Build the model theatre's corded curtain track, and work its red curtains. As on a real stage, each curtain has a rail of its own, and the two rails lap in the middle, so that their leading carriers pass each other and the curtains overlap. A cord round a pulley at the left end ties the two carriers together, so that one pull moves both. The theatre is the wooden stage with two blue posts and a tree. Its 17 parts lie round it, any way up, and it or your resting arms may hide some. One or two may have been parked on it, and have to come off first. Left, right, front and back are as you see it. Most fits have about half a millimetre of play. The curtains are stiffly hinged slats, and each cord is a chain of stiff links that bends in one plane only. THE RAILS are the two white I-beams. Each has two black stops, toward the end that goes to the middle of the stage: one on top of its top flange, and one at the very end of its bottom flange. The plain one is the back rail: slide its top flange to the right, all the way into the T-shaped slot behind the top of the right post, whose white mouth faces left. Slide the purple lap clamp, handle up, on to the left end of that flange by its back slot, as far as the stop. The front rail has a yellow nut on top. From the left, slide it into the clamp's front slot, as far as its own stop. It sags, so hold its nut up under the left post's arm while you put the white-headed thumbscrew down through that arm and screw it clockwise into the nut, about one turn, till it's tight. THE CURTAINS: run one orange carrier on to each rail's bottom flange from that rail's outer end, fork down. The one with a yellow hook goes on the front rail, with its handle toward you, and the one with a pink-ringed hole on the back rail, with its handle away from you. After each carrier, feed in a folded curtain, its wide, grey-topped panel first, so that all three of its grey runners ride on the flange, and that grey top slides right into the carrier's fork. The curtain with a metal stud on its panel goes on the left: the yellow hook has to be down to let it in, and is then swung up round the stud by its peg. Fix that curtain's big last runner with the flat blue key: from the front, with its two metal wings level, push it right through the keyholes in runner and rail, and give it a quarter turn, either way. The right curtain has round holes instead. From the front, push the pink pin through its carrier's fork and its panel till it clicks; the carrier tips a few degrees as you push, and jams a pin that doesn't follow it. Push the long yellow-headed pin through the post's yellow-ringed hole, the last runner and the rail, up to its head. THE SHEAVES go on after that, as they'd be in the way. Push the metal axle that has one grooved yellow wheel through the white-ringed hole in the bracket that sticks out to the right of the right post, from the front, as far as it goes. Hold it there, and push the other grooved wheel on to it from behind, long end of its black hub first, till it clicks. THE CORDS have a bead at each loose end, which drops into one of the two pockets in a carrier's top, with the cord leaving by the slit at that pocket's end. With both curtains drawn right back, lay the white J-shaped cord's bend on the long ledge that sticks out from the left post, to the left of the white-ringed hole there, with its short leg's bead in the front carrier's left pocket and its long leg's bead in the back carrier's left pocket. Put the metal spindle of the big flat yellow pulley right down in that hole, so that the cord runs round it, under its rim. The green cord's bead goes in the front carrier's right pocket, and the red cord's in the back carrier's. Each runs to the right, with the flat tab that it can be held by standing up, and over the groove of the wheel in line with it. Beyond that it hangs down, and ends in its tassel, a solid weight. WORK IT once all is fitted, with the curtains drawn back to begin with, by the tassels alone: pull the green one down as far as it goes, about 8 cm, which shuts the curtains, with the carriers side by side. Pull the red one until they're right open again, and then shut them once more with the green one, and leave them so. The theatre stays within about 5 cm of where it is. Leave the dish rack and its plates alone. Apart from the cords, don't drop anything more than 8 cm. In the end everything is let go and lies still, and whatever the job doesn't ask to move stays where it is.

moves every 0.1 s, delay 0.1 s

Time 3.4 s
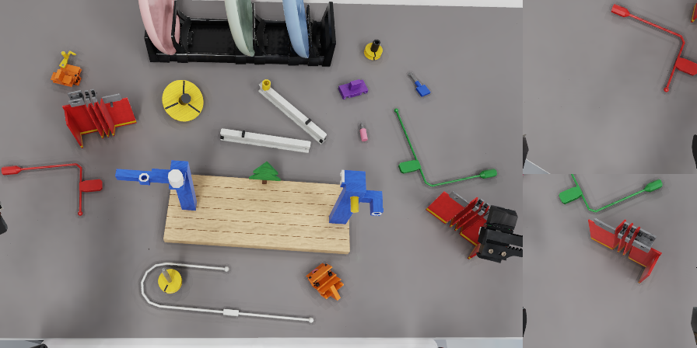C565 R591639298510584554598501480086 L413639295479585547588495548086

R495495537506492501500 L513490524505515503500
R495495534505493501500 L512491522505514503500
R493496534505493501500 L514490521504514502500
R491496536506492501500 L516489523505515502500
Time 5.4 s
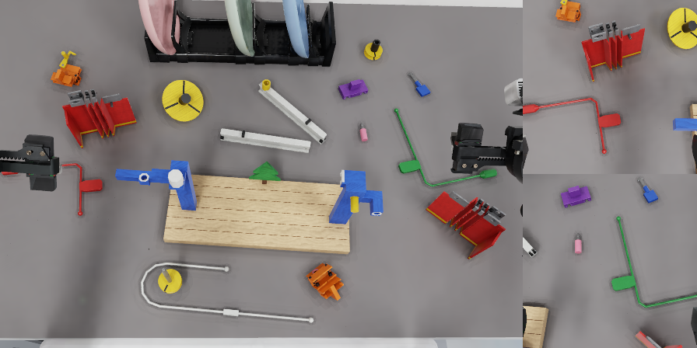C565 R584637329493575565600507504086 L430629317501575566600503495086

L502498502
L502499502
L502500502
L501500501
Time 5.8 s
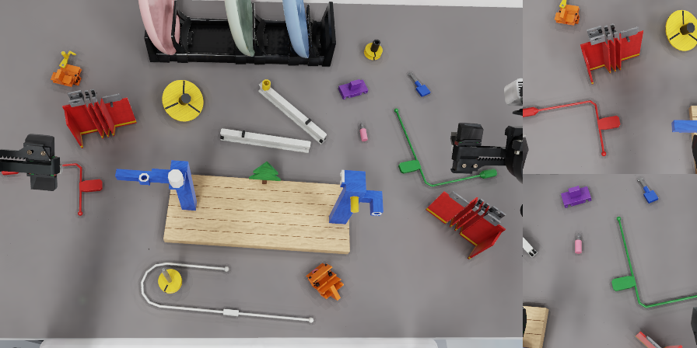C565 R584637329493575565600507504086 L431629317502575566600503494086

hold
hold
hold
hold
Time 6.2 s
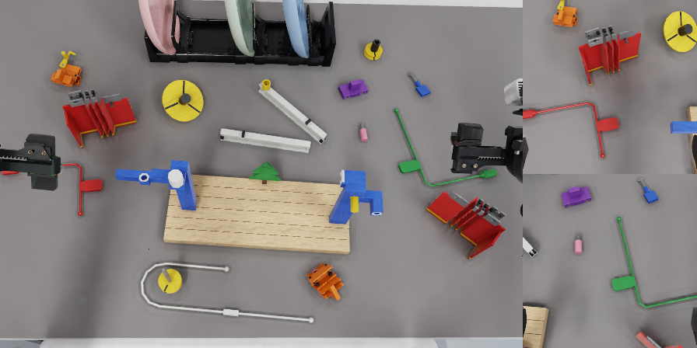C565 R584637329493575565600507504086 L431629317502574567600503494086

R486497497500493500500 L513501498498505498500
R471494494499486500500 L526502497497511496500
R471494493499486500500 L525503496497511495500
R470495491499485500500 L525503493497512495500
R467495488499484500500 L529503491497514495500
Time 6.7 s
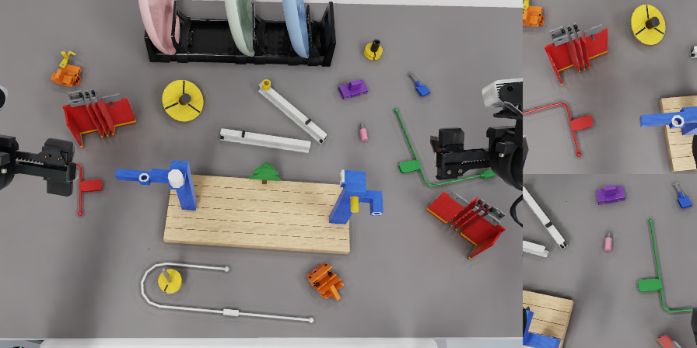C565 R574635328483575564598507517086 L438629316513576564598498482086

R472495489499486501500 L525503492497512496500
R473494487499486501500 L525503491497511496500
R469493484500483500500 L528503488496513496500
R474495486500485500500 L524503489496511496500
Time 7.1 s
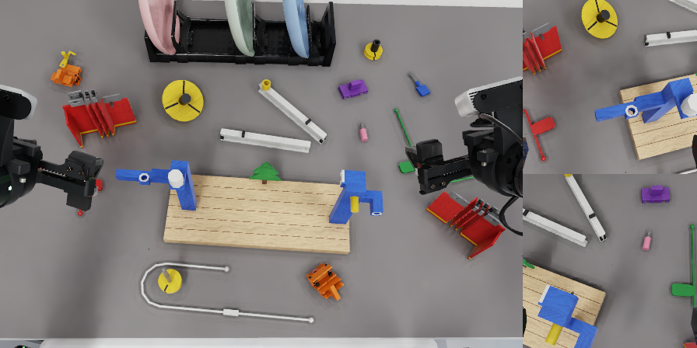C565 R563633324471575559593508535086 L448630313528576559594492466086

R475495484499485501500 L524502488496512496500
R471493480499484501500 L527501485496514496500
R475494482499486501500 L523501487497512496500
R478495480500486500500 L522501485496512496500
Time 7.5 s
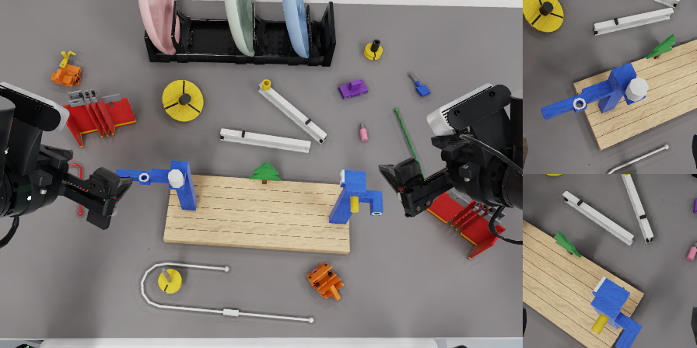C565 R552630318459575552584509553086 L457630309541577550586485452086

R475494477500483500500 L526501481496514496500
R479494480500486500500 L521501483496511497500
R481494479499486501500 L519500483496511496500
R482495478499486500500 L519500483496511496500
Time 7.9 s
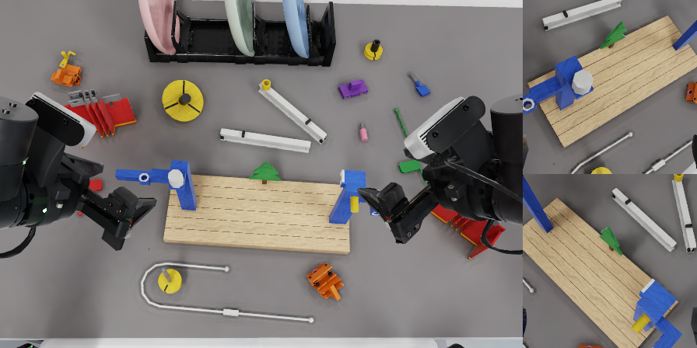C565 R543628311450575544574509567086 L465630304551576540577479440086

R483495478499486501500 L519499482496511496500
R490497486500491500500 L511500488497507498500
R492498487500492500500 L504500494498503500500
R492497487500492500500 L501500497
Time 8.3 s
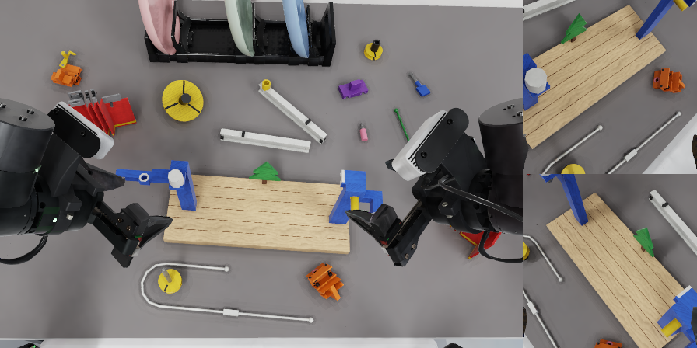C565 R538626305444574537564510577086 L471630299558575531570473433086

R493497487500492500500
R494497488500494501500
R495498490499495500500
R495498490499495500500
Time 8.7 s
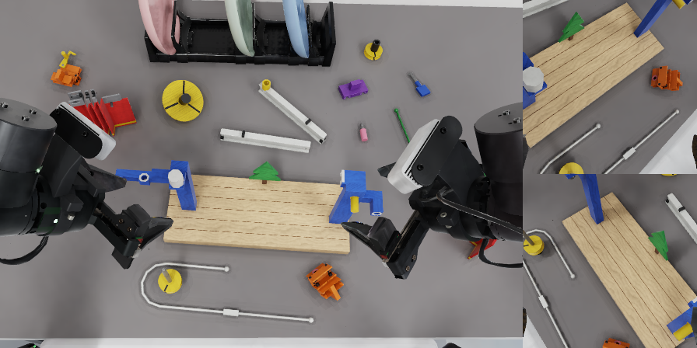C565 R535625302441574533558510581086 L471630299558575530569473433086

R495499491499495500500
R495499491499495501500
R496499492500495501500
R498499494500497500500
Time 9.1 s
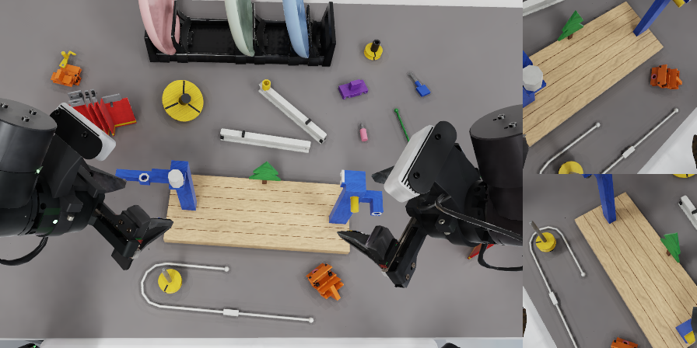C565 R533625300440574530554510584086 L471630299558576530569473433086

R500500496
R500500498
R501500498
hold
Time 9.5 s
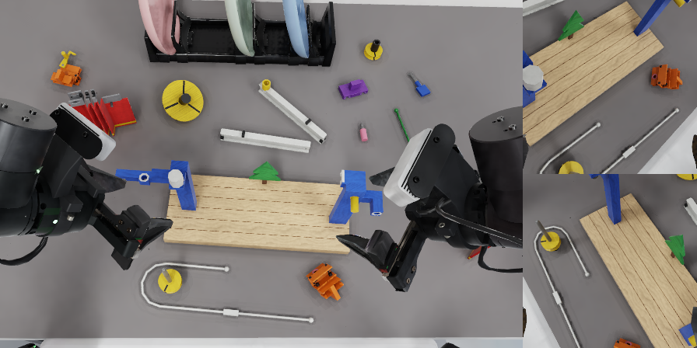C565 R533624299439574529552510585086 L471630299558576530569473433086

hold
hold
hold
hold
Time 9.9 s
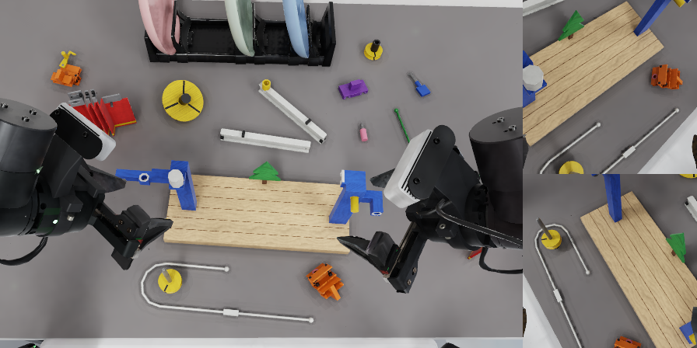C565 R533625298439574528552510585086 L471630299558576530569473433086

R501508506496505499495
R501516511492510497495
R502523515490514495491
R504524516490516495494
R505523515490516496491
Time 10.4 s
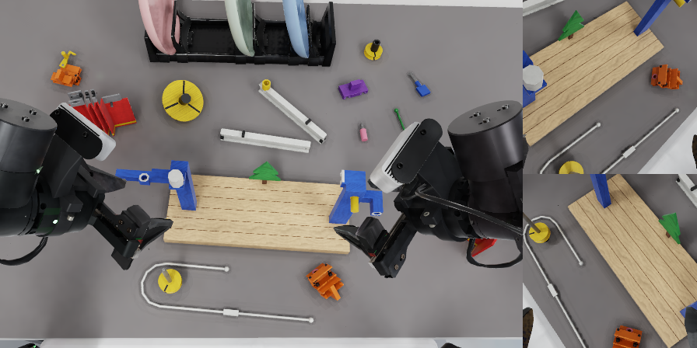C565 R534630302446579528562515577078 L471630299558576530569473433086

R504522515491516496494
R504523514491517495491
R506523514492517495494
R507524513492517495491
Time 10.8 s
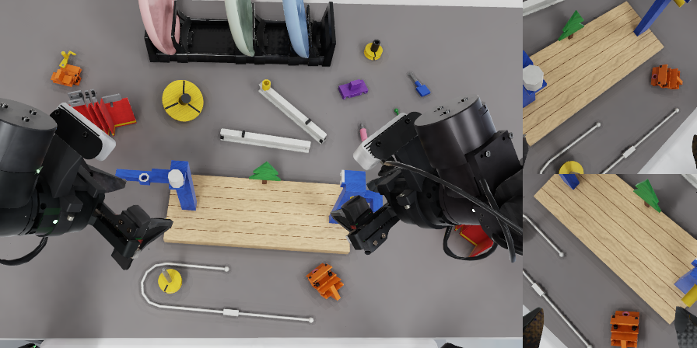C565 R536639307456586528576519562067 L471630299558576530569473433086

R507524513493517495493
R507523512494518494491
R508523512494518494494
R508523511494518494491
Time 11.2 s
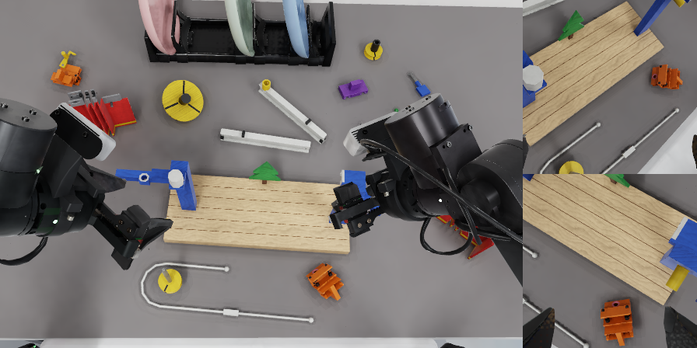C565 R538648311468591527588518544056 L471630299558576530569473433086

R509523511495518494493
R510523510496518493490
R510522510496518493493
R507514507498513495500
